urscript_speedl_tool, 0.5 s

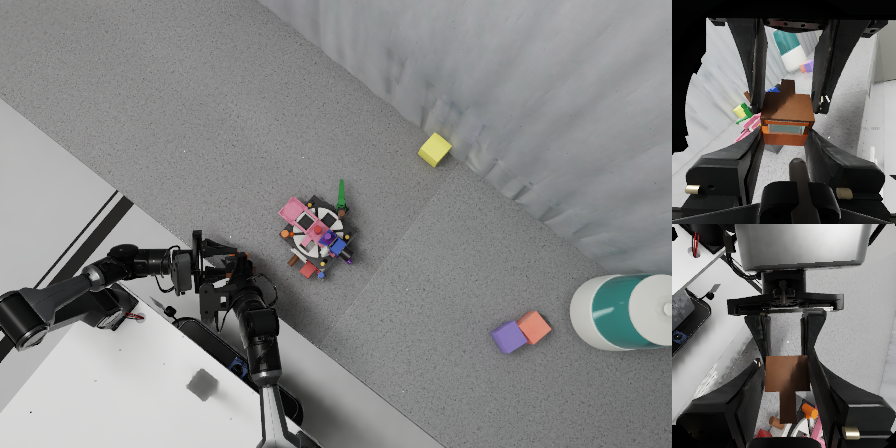R -212 1361 123, -40 77 50, 5 -53 85, 46. L -217 1395 145, 99 11 3, -4 53 -85, 43. Camera 1503, 1 99 16, 100 -1 0

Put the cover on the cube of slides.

speedl(in_tool([-0.003, 0.001, 0.000, 0.00, -0.03, 0.00]), a=5) # right
rq_move(255) # right
speedl(in_tool([0.000, 0.000, 0.000, 0.00, 0.00, 0.00]), a=5) # left
rq_move(105) # left
